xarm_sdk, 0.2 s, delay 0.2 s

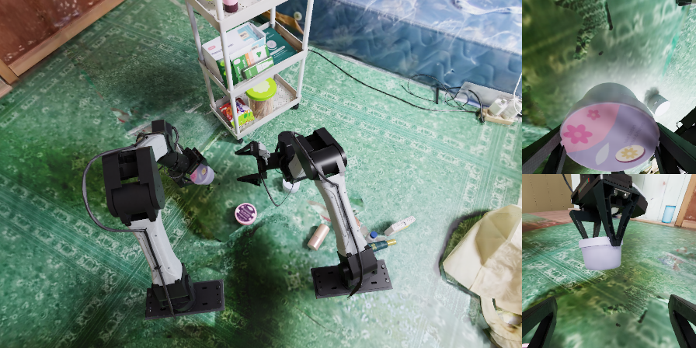R 408 49 171, 1 100 -8, 100 0 6, 98. L 394 189 179, 11 -41 -90, 55 -73 40, 76. Camera -114 14 1070, 47 -3 -88, -11 -99 -2
right.set_servo_cartesian([408.2, 49.1, 170.9, 143.7, -84.0, 125.9])
right.set_gripper_position(847)
left.set_servo_cartesian([394.2, 188.7, 179.2, 156.2, 8.6, 33.2])
left.set_gripper_position(658)

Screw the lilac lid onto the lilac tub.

right.set_servo_cartesian([418.5, 22.6, 172.2, 138.3, -82.9, 127.9])
left.set_servo_cartesian([386.0, 247.2, 147.5, 168.6, 8.7, 42.1])
left.set_gripper_position(306)
